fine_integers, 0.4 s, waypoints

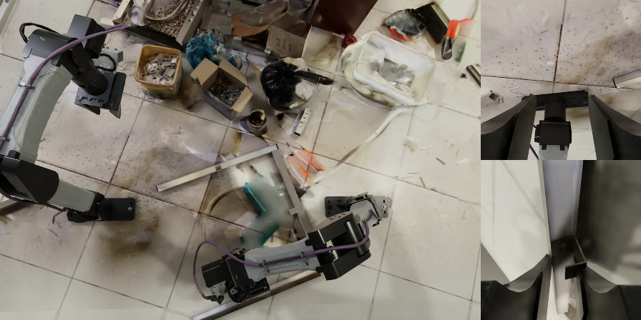R -243 -99 24, -68 -25 -69, 66 23 -72, 22. L 261 330 180, 1 0 -100, -19 -98 0, 53. Camera -1 4 923, 17 -4 -99, -1 -100 4
-24334,-9882,2389,-14673,-20761,8902,2240,26138,33002,18015,-31250,2960,-162,5263

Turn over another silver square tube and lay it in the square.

-24269,-9899,2094,-14606,-20768,8828,0,26142,33000,18010,-31248,2932,-176,5358
